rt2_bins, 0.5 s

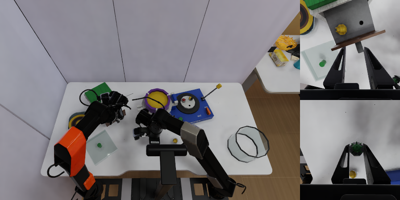R 225 20 64, 0 11 -99, 100 5 1, 24. L 307 216 174, 43 10 -89, 30 -95 4, 32. Camera -81 49 943, 53 -2 -85, -1 -100 2

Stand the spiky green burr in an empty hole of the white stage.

0 133 91 139 139 121 86 255 117 74 111 124 84 88 169
